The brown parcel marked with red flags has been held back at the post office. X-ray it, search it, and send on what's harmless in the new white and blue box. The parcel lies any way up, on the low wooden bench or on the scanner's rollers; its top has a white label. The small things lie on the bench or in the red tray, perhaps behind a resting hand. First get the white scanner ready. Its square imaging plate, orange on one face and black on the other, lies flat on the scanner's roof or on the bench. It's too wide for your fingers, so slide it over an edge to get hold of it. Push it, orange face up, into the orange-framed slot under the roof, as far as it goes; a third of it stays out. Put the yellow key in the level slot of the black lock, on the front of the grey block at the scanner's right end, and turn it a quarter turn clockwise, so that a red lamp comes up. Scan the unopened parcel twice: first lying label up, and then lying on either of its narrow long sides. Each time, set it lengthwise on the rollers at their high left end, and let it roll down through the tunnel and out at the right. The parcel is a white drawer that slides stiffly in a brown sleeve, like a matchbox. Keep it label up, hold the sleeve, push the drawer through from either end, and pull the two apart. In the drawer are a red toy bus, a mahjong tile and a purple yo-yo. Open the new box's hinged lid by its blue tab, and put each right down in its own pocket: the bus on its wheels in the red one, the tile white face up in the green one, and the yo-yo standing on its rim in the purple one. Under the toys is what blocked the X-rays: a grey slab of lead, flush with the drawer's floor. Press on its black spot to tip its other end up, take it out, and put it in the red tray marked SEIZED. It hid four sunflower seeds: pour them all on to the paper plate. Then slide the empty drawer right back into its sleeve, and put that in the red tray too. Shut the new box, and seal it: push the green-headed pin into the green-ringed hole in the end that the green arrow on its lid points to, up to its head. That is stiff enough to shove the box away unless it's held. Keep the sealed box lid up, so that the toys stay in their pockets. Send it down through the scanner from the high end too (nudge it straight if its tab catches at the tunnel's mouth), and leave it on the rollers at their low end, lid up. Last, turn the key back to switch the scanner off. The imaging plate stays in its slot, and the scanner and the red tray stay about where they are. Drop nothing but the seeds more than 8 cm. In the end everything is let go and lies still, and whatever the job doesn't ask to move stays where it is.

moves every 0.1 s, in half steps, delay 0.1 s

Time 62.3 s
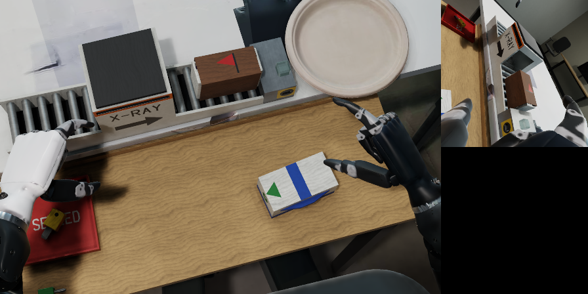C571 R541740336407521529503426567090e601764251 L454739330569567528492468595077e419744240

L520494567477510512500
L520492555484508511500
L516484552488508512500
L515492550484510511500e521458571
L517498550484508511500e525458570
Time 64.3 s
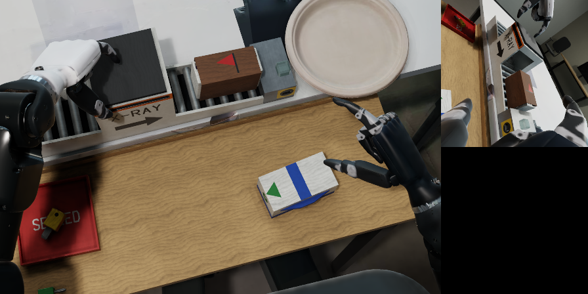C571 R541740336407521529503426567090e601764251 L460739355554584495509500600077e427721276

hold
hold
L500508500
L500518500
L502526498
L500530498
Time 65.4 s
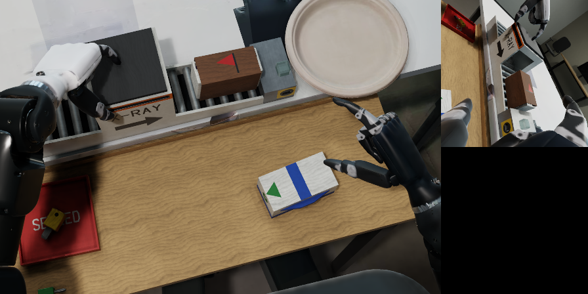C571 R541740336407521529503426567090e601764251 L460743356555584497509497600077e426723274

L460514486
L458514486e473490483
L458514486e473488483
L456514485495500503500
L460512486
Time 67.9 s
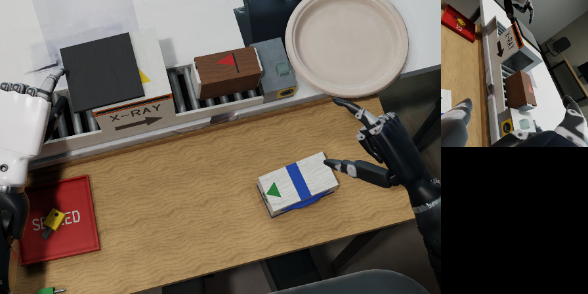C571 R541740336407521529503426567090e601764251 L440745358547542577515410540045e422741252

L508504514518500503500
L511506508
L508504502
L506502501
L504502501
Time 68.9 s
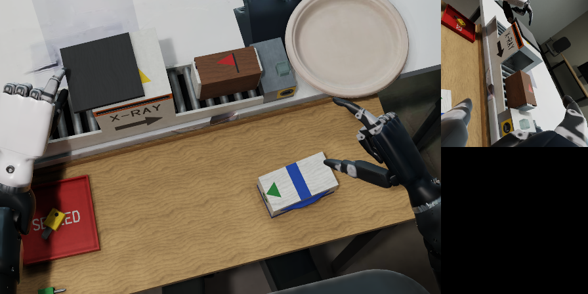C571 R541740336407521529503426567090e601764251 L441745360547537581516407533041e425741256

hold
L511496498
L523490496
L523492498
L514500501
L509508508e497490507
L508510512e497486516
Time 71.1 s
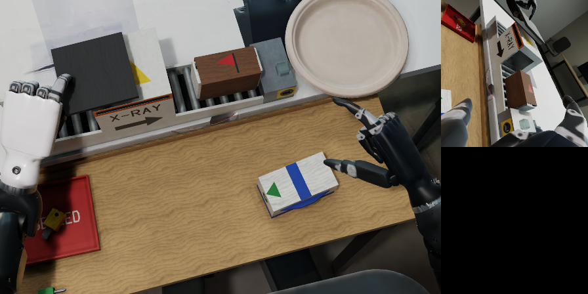C571 R541740336407521529503426567090e601764251 L445738357546536581515407533008e420740252

hold
L502496500
L500494500
L500496500
hold
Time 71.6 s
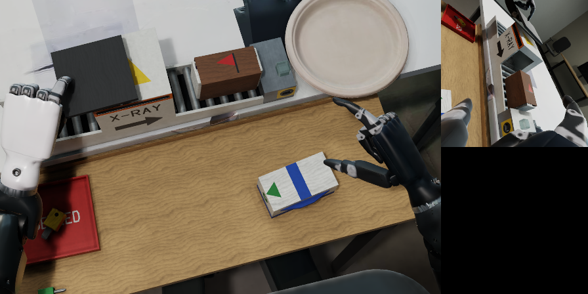C571 R541740336407521529503426567090e601764251 L445739357546537581516407533008e420739252

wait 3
L498494500499500485498
L496490499498502469498
L496488499498502459498
L502494498498504459498
L503498496496504458498
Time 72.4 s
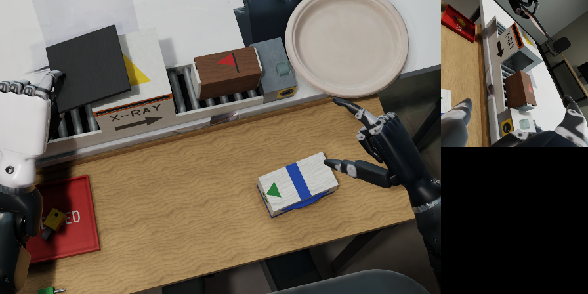C571 R541740336407521529503426567090e601764251 L444734357555524580494406532008e421741252

L501496496496502458498
L501496494493502460498e505510493
L506496491493506460498e502508492
L508498489493506462498
L504496491493506462498
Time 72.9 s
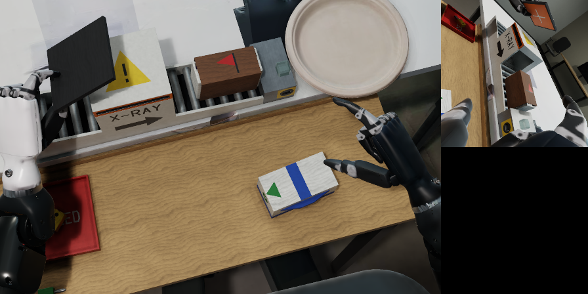C571 R541740336407521529503426567090e601764251 L443732356561507579465414536008e424744251

L506496489493506462498
L507496487491506460498
L507496485490506459498
L509498485489506461498
L509496483489506461498
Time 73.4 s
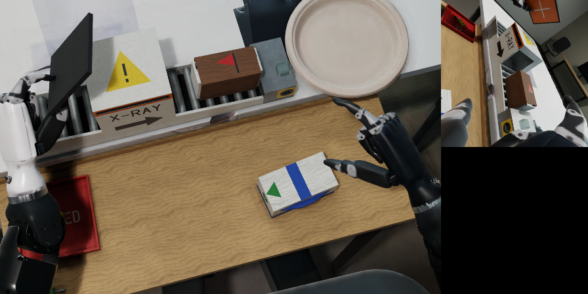C571 R541740336407521529503426567090e601764251 L442729353564489576437435543008e426748247

L509496483489506461498
L512496482489508461498
L512496480489508461498
L512496478487508463498
L512498478487510463498
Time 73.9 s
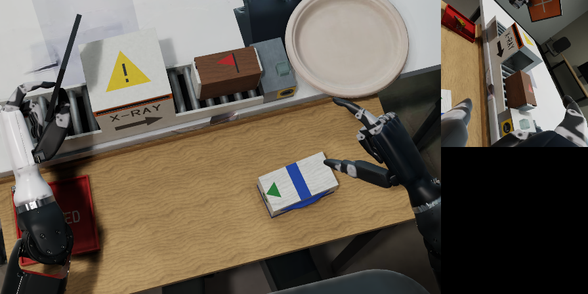C571 R541740336407521529503426567090e601764251 L443727350561476575423462551008e428751243

L515496476487510463498
L513496476487508463498
L515496474487510463498
L515496474486510465498
L513496474484508464498e485496485
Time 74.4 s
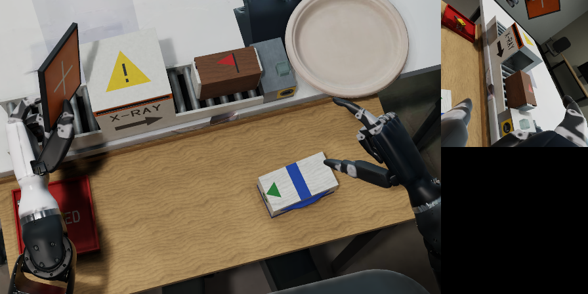C571 R541740336407521529503426567090e601764251 L446727344557466574420498560008e430754238

L513496474484508464498e478490488
L514498472483510470498
L516496470484510468498
L514498470484510466498
L514498470484510466498e472484486
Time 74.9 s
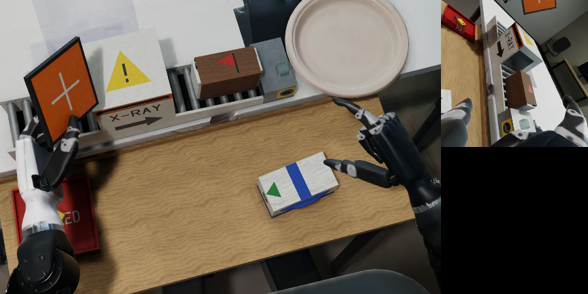C571 R541740336407521529503426567090e601764251 L449726339551460576429529563008e428753236

L518502471482510468498e468482488
L516500470483510470498
L522502470483512470498
L521506467482510468498
L521508467480510468498e467478483
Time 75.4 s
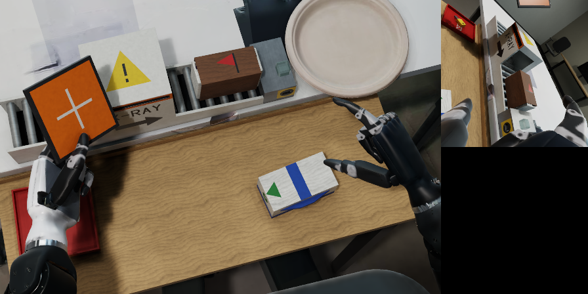C571 R541740336407521529503426567090e601764251 L454727331545458579450562561008e423751233

L523510468479510470498e456468483
L522516470479510473498
L528516471481512470498
L532520472482512468498e479484484
L532524472480510468498e472478484
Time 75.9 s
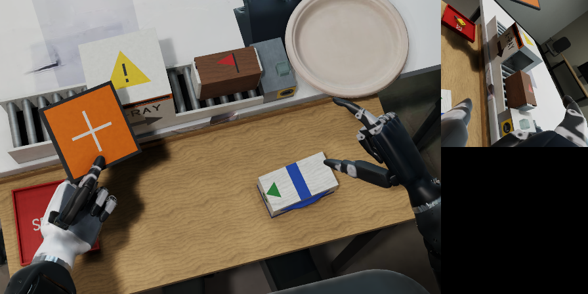C571 R541740336407521529503426567090e601764251 L460730325542460582474581552008e419748230

L537532475477512471498
L543534478479512470498
L546542484478512467498
L547546489480510468498e494494499
L529534495488506479498e483484503
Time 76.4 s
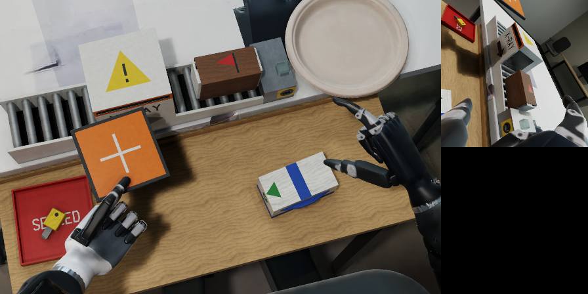C571 R541740336407521529503426567090e601764251 L470738319539465585502593537008e417746228

L523532498488506488498
L519524506490504486498
L521524506492506486498
L522520504494506487498e500498510
L516514503496504491498e496494509
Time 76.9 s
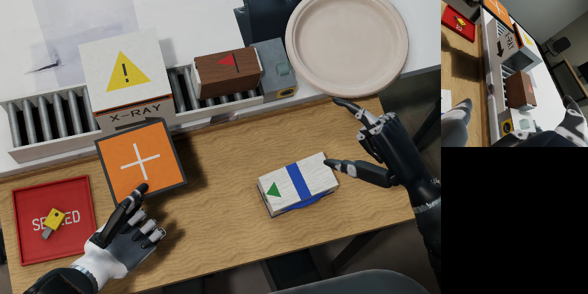C571 R541740336407521529503426567090e601764251 L475746319539469586516595527008e416746229

L509508508
L502504513
L501504515502500498498
L502504511
L504502509
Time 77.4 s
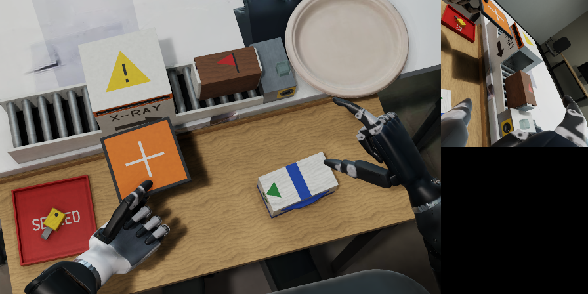C571 R541740336407521529503426567090e601764251 L475748321539469587517595526008e416745231

L502502513504500499498
L502500509
L504500503e495494505
L506500499e493492503
L502498500
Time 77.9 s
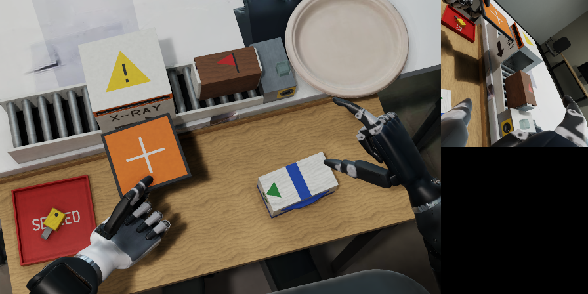C571 R541740336407521529503426567090e601764251 L476750323539468586517595527008e416745231

hold
hold
hold
hold
hold
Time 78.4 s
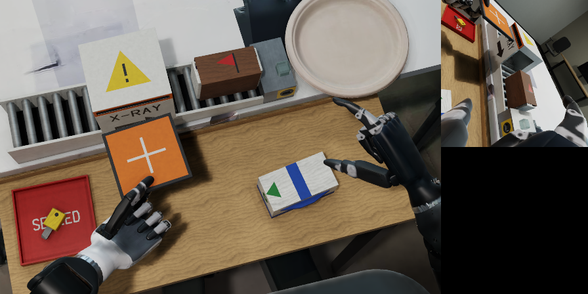C571 R541740336407521529503426567090e601764251 L476749323539468586517595528008e416744232

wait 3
L500490498502500498498
L501478496
L500484502504500499498
L498494510
L498502508
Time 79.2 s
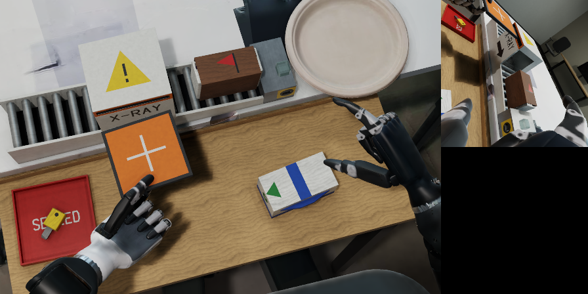C571 R541740336407521529503426567090e601764251 L476746323539465585518594530008e415744232

L498504510504500503498
L500504512
L500504508
L504502503
hold
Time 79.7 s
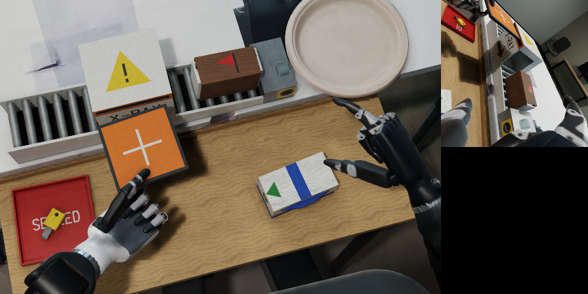C571 R541740336407521529503426567090e601764251 L474747325538465585517593531008e416744233

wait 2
L503504505
L502506509502500502498
L500506510
L502506509499500504498
L501504506
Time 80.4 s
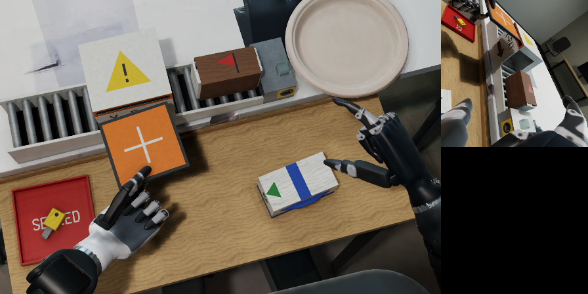C571 R541740336407521529503426567090e601764251 L475748327539464585516593532008e416744234

L502502502
hold
L500504500
L500504500
hold
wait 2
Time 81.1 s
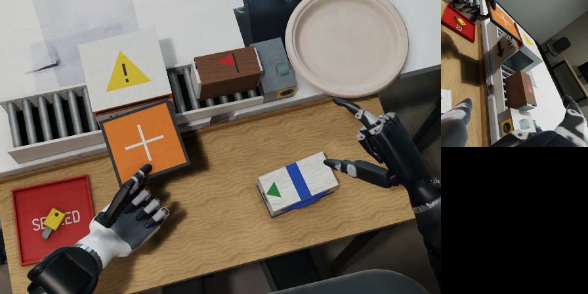C571 R541740336407521529503426567090e601764251 L475748327539464585515593532008e416744235

hold
L499504504
L499508506498500500498
L497506506
hold
hold
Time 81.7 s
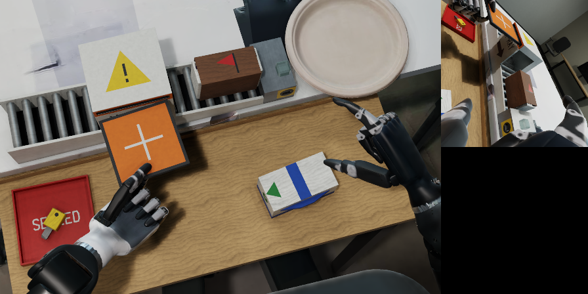C571 R541740336407521529503426567090e601764251 L475749328539466585514594531008e416744235

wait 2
L500496502
L500494502
L498496508
L495498513
L496500511
L503498507
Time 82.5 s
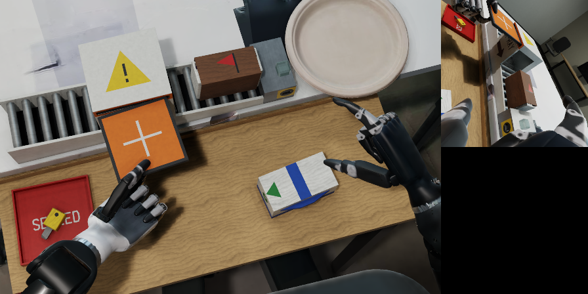C571 R541740336407521529503426567090e601764251 L474749330540466585514594531008e416744237

L507498507e496492511
L504498509e491486515
L496498509500504500498
L492498511
L492498511500504500498
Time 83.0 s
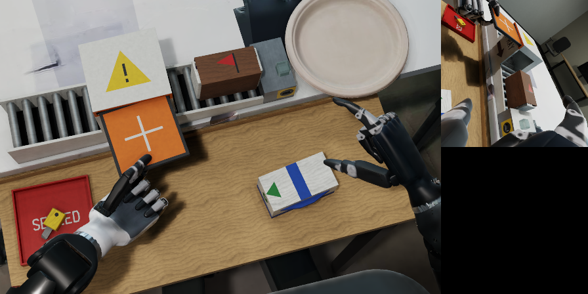C571 R541740336407521529503426567090e601764251 L474749332541466585515594530008e415741239

L492498511500506498498
L490498510500508498498
L490498508e479470514
L490498508500506500498e477464516
L488498510500508502498
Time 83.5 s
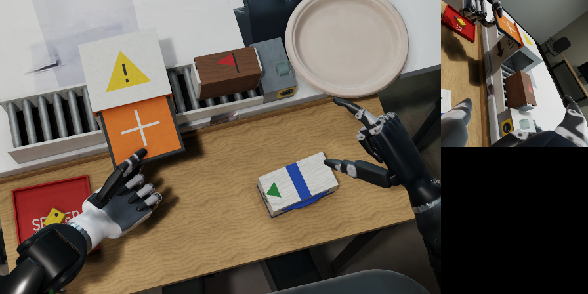C571 R541740336407521529503426567090e601764251 L473749334544466583518594530008e413738241

L490498510
L494498511
L495498513e489476516
L495498513e488472518
L493496515
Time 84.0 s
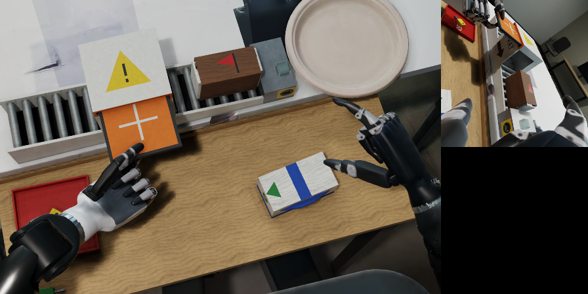C571 R541740336407521529503426567090e601764251 L472749336548466581518594529008e411733245

L493496515
L495496515
L495498513e495480517
L495498515e494476519
L493498515
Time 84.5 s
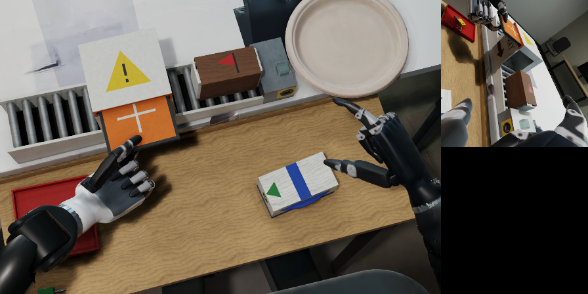C571 R541740336407521529503426567090e601764251 L471749339548466581518594529008e410730248

L493496517
L495496517
L495498515
L495498515e497478518
L495498515e494474519
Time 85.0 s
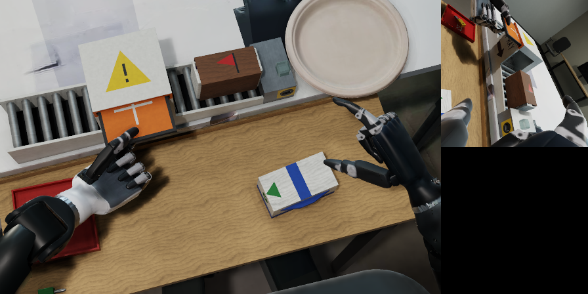C571 R541740336407521529503426567090e601764251 L470749343547466581518594529008e410727251

L493498515
L493498517
L495498517
L493498517
L493498515e499480516
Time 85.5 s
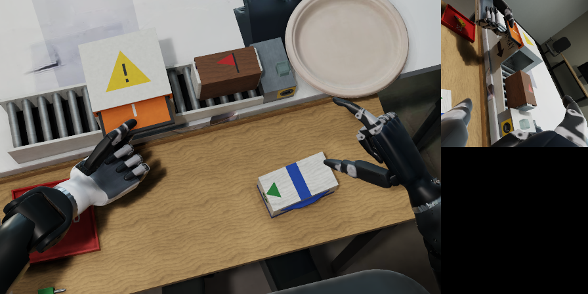C571 R541740336407521529503426567090e601764251 L468749346548466581517594529008e410724255

L495498515e499476518
L495498513
L496496509
L495498505
L495498503
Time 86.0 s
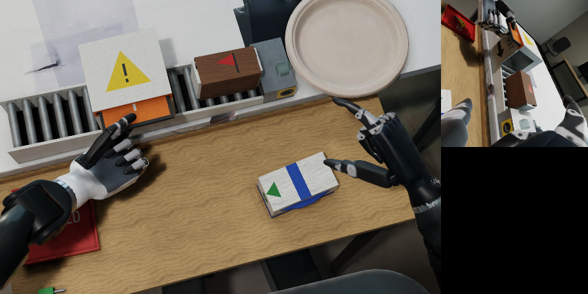C571 R541740336407521529503426567090e601764251 L468749348548466581518594529008e410721257

L495498503
L495500503
L495500503
L495500503
L495498503
L495500503
L496500501500498500514
L498500500500498500512
L498500498500498500521
L501500494500500500517
L503502464502502500510e481488480
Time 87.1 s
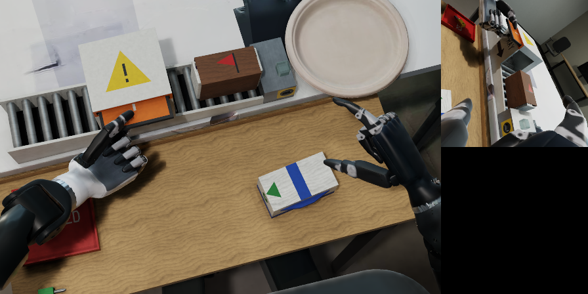C571 R541740336407521529503426567090e601764251 L467749349546466582517594529018e409721257

L503502433e470488457
L504506440
L491512439511502506506
L478512433526500511506
L480516443517500507500
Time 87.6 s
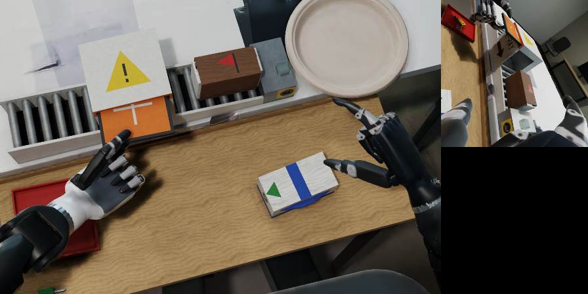C571 R541740336407521529503426567090e601764251 L466747337548457577513590541024e405721248

L478522447517500509505
L476518446530500516505
L470522445533498517506
L470532445529498518505
L475532452527500519506
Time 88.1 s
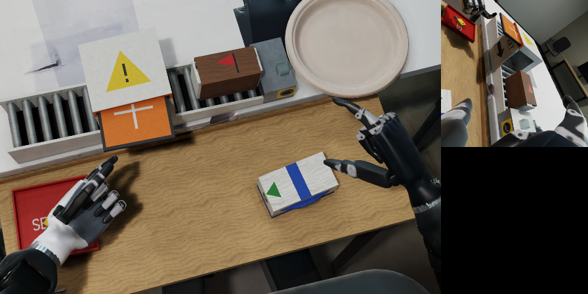C571 R541740336407521529503426567090e601764251 L459749326553444564503577564027e402725236

L473532460526500521505e510538449
L476530467528500524506e515544452
L475530471526498521505
L481530474526498521505
L480528478526500523505e522538472
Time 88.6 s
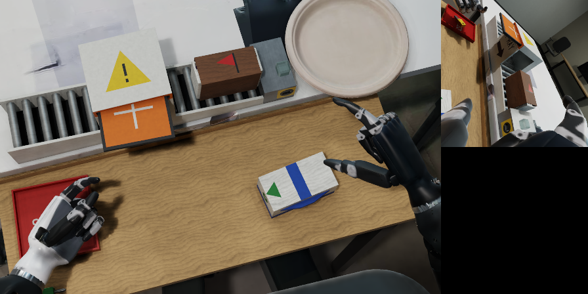C571 R541740336407521529503426567090e601764251 L453754319565442549488555582030e404732228

L483528482525500527506e524540472
L481530484523498527505
L482528486523498527505
L484526489523500529505
L483524491520500532505e526534483
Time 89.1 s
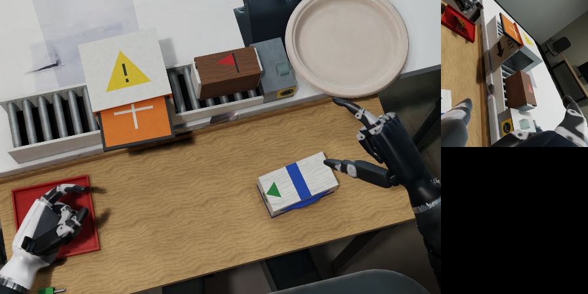C571 R541740336407521529503426567090e601764251 L448758316579450535477529593034e409738224

L483524493518498532505e533542476
L479526494517494530505
L481528494514492531505
L483526495514492533505
L483522495512492533505e535534478
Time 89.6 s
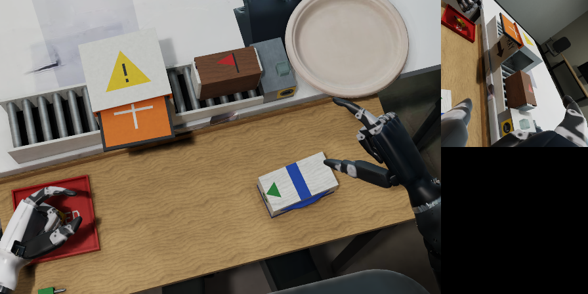C571 R541740336407521529503426567090e601764251 L444763315591472530470505595036e414745220

L483522495510490534505
L480524496506488534505
L480524496503488535505
L482520497501488537505e509508475
L482522497497486538505e510508469
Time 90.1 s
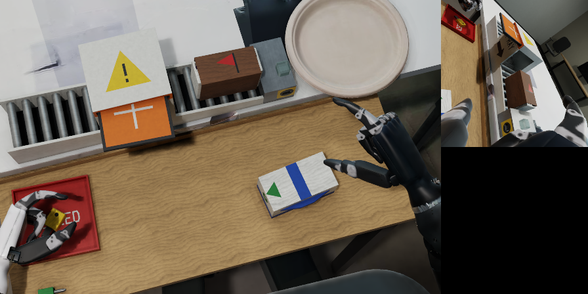C571 R541740336407521529503426567090e601764251 L440770314593501536464488593038e417748216

L480520498496482534500
L487522495492482533500
L487524495487482534500
L485522495483482533500
L485520495484480531500
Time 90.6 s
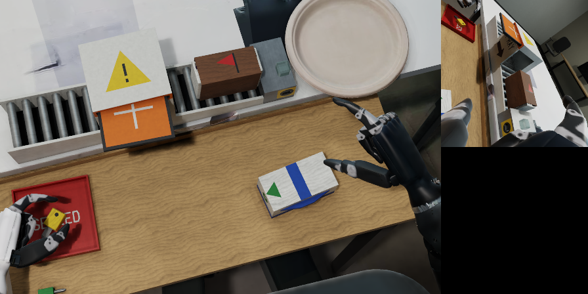C571 R541740336407521529503426567090e601764251 L436774315583527548455483588039e418748211

L487520493480480529500
L489522494477480526500
L489518496477480526500
L488516498477480524500e617588516
L489512502475480522500e688626540
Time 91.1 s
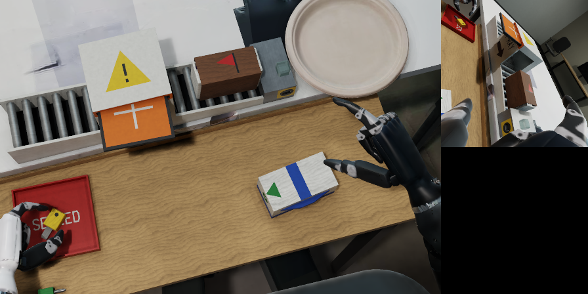C571 R541740336407521529503426567090e601764251 L431780313563558552445486583039e420749211

L494518499475466505500
L500520500474466499500
L499512504477474504500
L500494512489484504500e565514555
L500498508489486502500
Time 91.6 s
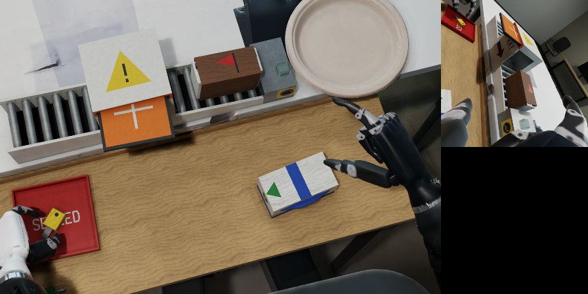C571 R541740336407521529503426567090e601764251 L428785313544577545431497572039e451766224

L495506503485486503500
L493506505483484505500
L497502506489488502500e541500541
L501502506492490500500e542500537
L498504502489490504500
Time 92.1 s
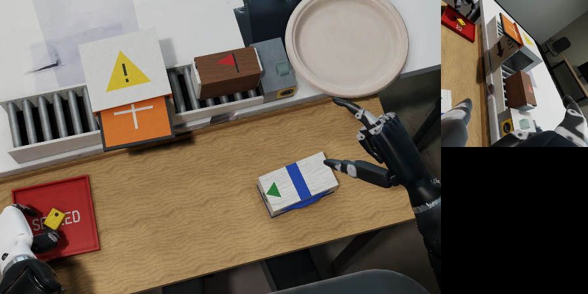C571 R541740336407521529503426567090e601764251 L427786313537584540425502566039e459767232

L500502502494492501500
Le512500511
hold
hold
hold
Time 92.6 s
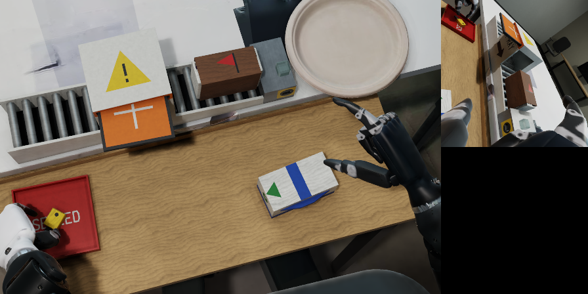C571 R541740336407521529503426567090e601764251 L427787314535586538423504563039e463766236

L496500497
hold
hold
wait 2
R476504495503496484493
R452508493506490471493
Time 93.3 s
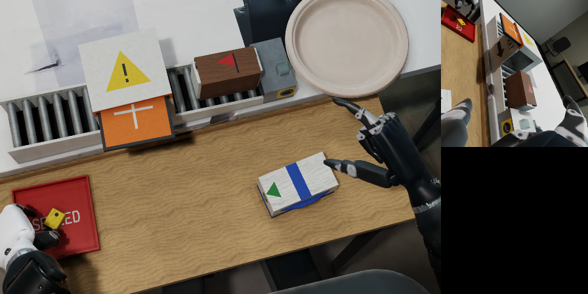C571 R540741336407523529502426567089e601763252 L427787314535586538422504563039e463766236

R439502490509486465490
R442496495511488463494
R440496495511486463491
R440496495511486465494
R440494496511488465490
